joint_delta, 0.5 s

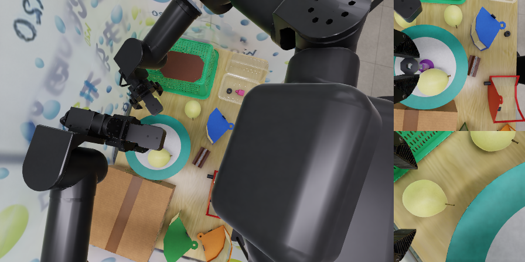R joints -68 -41 104 -84 19 0 57, 426 -199 96, 0 0 -100, 63 77 0, 89. L joints -82 26 -89 -103 0 -12 -90, 323 -12 341, -21 -1 -98, -2 100 -1, 25. Camera 156 19 973, 4 -15 -99, -97 -25 0

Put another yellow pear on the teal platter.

R507509503518502496489501 L487501488499505501505475
